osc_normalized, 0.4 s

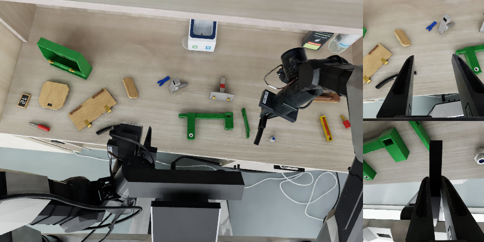R 345 -241 111, -12 24 -96, -38 -91 -18, 12. L 271 100 239, 85 -9 -51, -15 -99 -8, 39. Camera 152 -2 830, 23 0 -97, 2 -100 0

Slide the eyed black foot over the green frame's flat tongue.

[-0.001, 0.002, -0.001, 0.000, 0.000, 0.000, 1.00, -0.027, -0.537, -0.188, 0.029, -0.096, -0.118, 0.29]
